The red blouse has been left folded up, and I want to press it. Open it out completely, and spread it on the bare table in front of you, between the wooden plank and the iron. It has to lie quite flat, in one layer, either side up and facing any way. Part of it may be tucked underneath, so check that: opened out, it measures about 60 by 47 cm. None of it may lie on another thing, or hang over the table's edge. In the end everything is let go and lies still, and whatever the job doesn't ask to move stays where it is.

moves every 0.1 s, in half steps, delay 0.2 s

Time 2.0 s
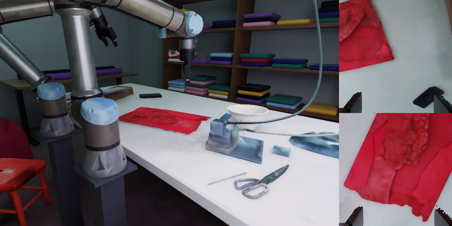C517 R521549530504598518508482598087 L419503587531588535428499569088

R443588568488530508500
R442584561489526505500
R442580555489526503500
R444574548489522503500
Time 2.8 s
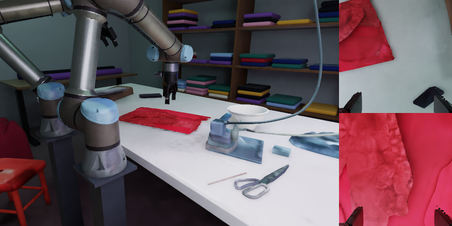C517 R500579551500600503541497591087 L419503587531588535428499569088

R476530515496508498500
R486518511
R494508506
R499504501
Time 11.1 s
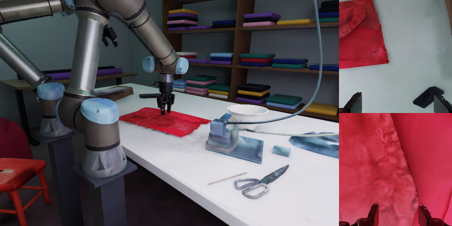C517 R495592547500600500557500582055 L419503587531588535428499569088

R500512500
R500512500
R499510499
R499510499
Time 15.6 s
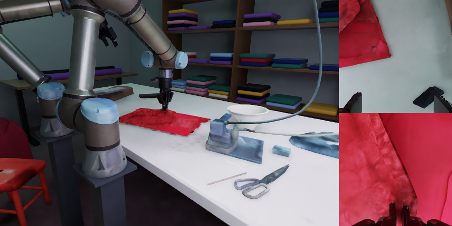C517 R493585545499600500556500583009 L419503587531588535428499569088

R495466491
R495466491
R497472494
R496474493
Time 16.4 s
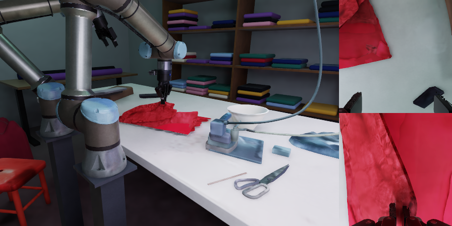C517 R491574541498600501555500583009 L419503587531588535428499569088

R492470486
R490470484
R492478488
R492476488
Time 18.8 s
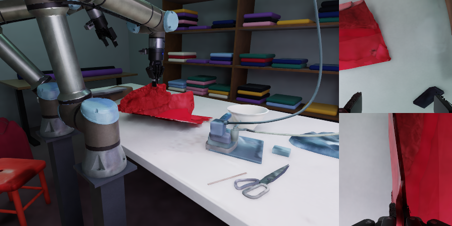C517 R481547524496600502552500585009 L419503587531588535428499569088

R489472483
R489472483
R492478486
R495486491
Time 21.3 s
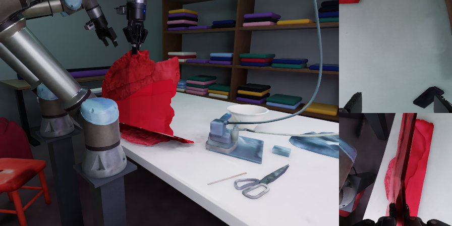C517 R464508484495600502551500586009 L419503587531588535428499569088

hold
hold
R506492506
R512484513501500499491
R517480517
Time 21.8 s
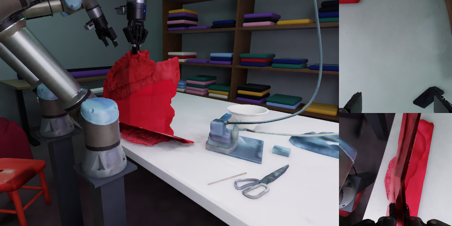C517 R464508484495600502551500586009 L419503587531588535428499569088

R518480519504500499491
R517480517
R518478519
R517480517501500499491
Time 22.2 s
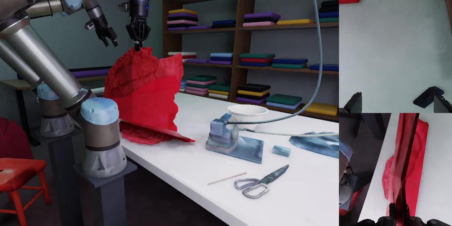C517 R467504487496600504551499586009 L419503587531588535428499569088

R514484514
R514486514
R516484520501500499491
R518484522503500497491
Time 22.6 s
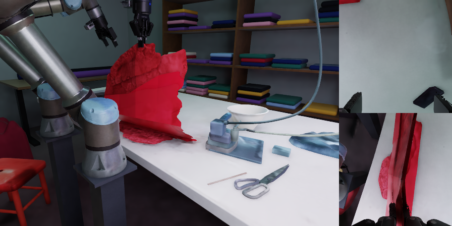C517 R470501490497600505551497586009 L419503587531588535428499569088

R518484522
R518484522504500499491
R519484523
R518484522
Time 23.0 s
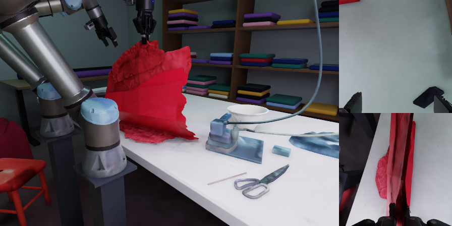C517 R474498494498600506551495586009 L419503587531588535428499569088

R515486519
R515488519501502499491
R516490520
R519490523503502497491
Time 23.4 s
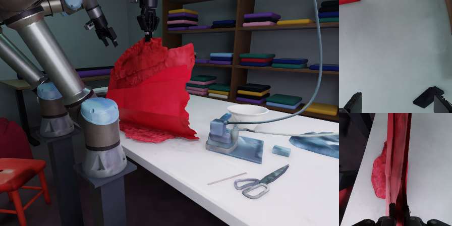C517 R477495498498600508551494586009 L419503587531588535428499569088

R518490524
R518490524504500499491
R518488524
R518488524
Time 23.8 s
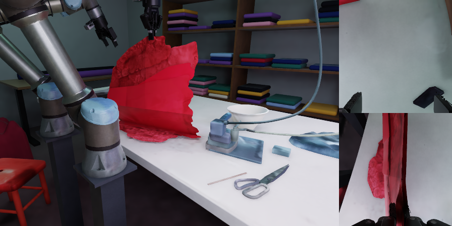C517 R480494501500600509552493585009 L419503587531588535428499569088

R516490520
R515494522501500499491
R516494523
R518494527503500497491
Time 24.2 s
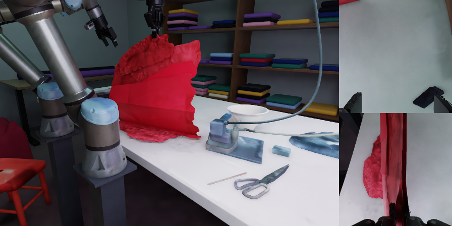C517 R483491506500599510551491585009 L419503587531588535428499569088

R519494526
R519494526504500499491
R519494526
R518494527
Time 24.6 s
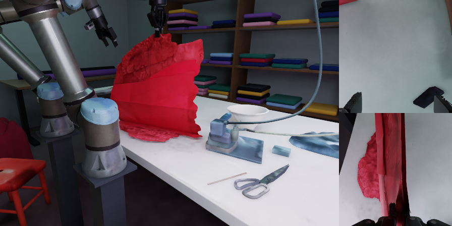C517 R487490511501599512551489585009 L419503587531588535428499569088

R515494522501502499491
R515496522
R516498523503502497491
R518498527
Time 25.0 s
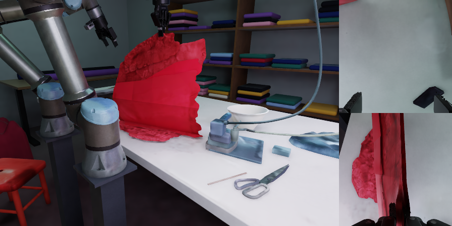C517 R490489515502599513552488585009 L419503587531588535428499569088

R518498527
R518498527503500500491
R518498527
R518498527504500499491
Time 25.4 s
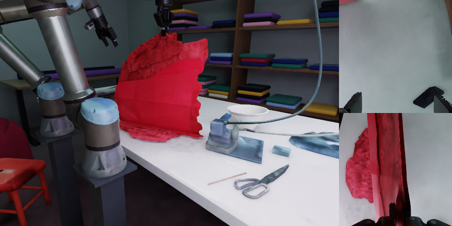C517 R494489520503599514552486584009 L419503587531588535428499569088

R515498524
R514500523
R514500526
R516502529501500499491
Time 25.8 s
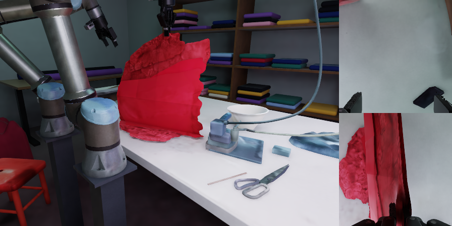C517 R497489525503599516552484584009 L419503587531588535428499569088

R516502529
R516504526503500497491
R518502527
R516502526503500497491
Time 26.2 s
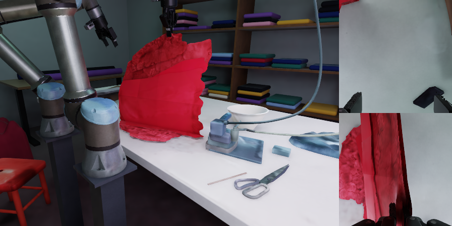C517 R500489530504598517552483584009 L419503587531588535428499569088

R514502523
R511504520
R511504520503502500491
R511504520
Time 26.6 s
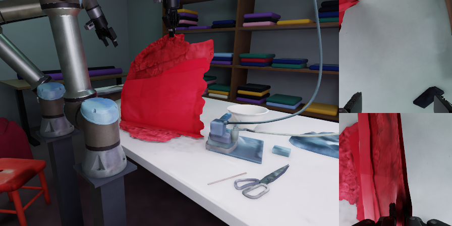C517 R503489534506598518552481584009 L419503587531588535428499569088

R509504519
R507506516
R505504514
R507502513
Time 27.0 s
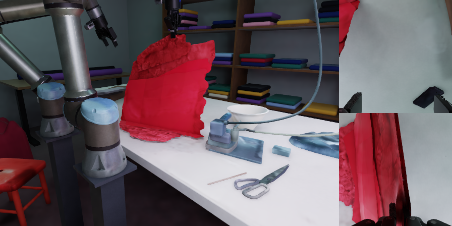C517 R505490537506598519552480583009 L419503587531588535428499569088

R507502513501500499491
R505502511
R503502509
R504504507
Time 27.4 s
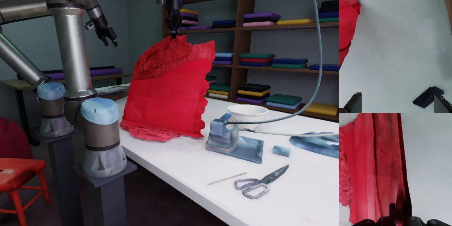C517 R506490540506598520552480583009 L419503587531588535428499569088

R504502507
R504502507
R503502506
R503500506
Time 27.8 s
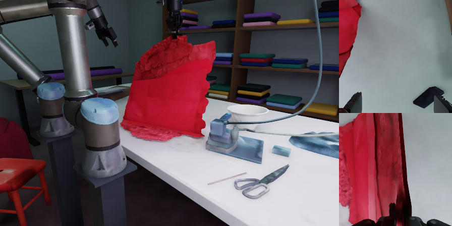C517 R507491541506598520552480583009 L419503587531588535428499569088

R503500506
R501500504501500499491
R501502504
R501502504
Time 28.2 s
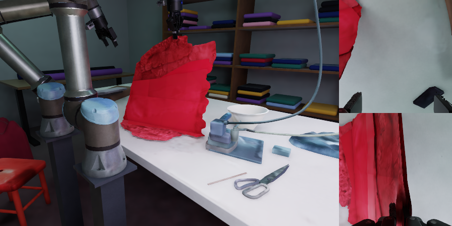C517 R507491542506598520552480583009 L419503587531588535428499569088

R501502504
R501502504
R503500506
R503500506
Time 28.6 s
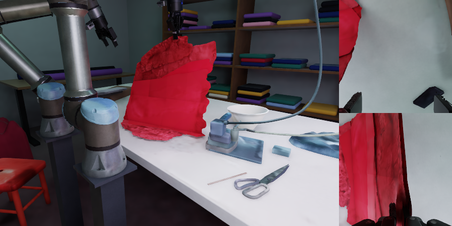C517 R508491543507598521552479583009 L419503587531588535428499569088

R503500506
hold
hold
hold
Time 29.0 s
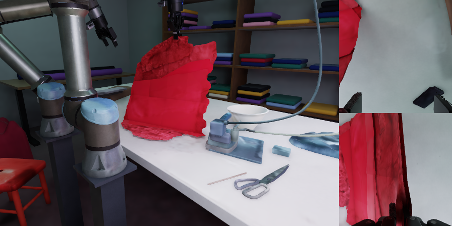C517 R508491544507598521552479583009 L419503587531588535428499569088

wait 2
R504510507
R508520514
R509528519
R509528519
R511528517
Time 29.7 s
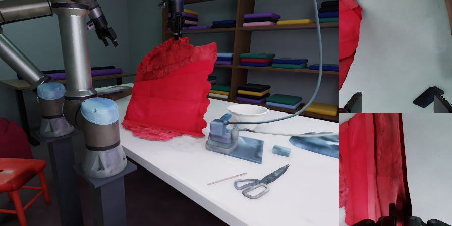C517 R509493546507598521552479583009 L419503587531588535428499569088

R511528517
R511528517
R508524517
R510524516
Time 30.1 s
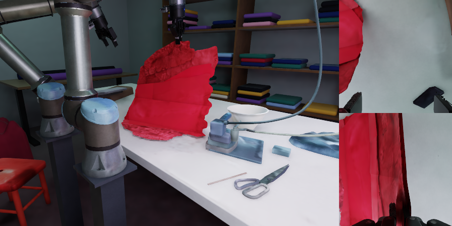C517 R511498549507598521552479583009 L419503587531588535428499569088

R510526516
R511528517
R509528519
R509528519497500500491
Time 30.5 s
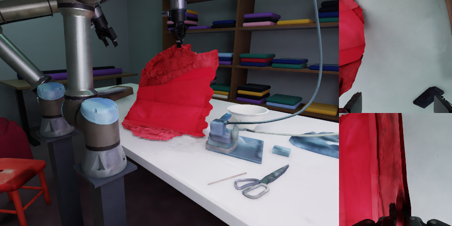C517 R513502552507598521552479583009 L419503587531588535428499569088

R511528520
R511526520
R511520517
R511522517
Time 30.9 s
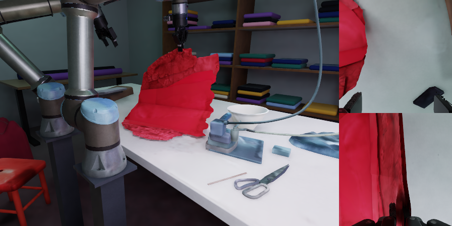C517 R515507556507598520552480583009 L419503587531588535428499569088

R509524519
R511526520
R509526519499500501491
R511526520
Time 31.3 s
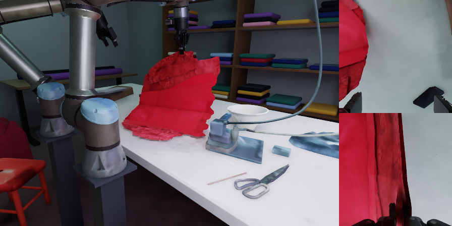C517 R517510559507598520552479583009 L419503587531588535428499569088

R511524520
R511522520
R511520517497500500491
R509522519
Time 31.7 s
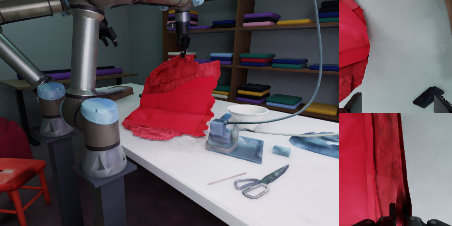C517 R519514563507598519552480583009 L419503587531588535428499569088

R511522520
R511524520
R512524522
R511524520
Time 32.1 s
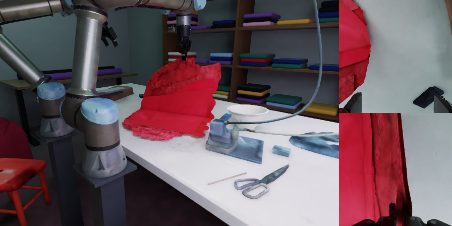C517 R521519567507598518552481583009 L419503587531588535428499569088

R511522520
R511522520
R511520520
R511522520
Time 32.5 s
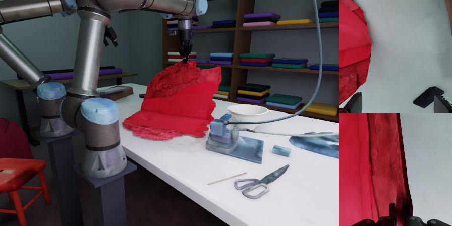C517 R522523570507598518552481583009 L419503587531588535428499569088

R511522520497502500491
R511524520
R511522520
R511524520
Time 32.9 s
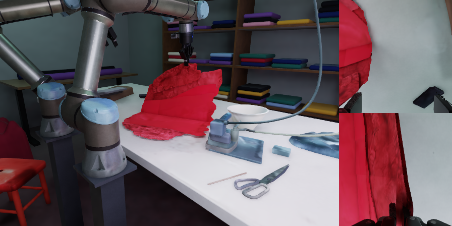C517 R525527574507598517553482583009 L419503587531588535428499569088

R512522522
R511524520
R511520517
R509522519
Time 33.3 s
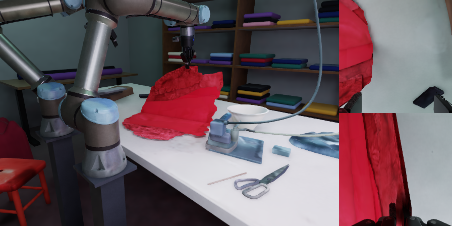C517 R527531578507598517553482583009 L419503587531588535428499569088

R511522520
R511524520
R511524520
R511524520497500500491
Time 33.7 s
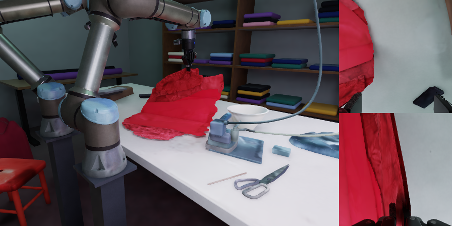C517 R529535581507598517553482583009 L419503587531588535428499569088

R512524522
R511524520
R509522519
R509522519
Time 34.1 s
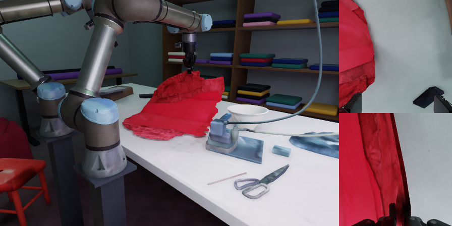C517 R531539585507598516553483583009 L419503587531588535428499569088

R509522519
R511524520
R511524520
R511524520
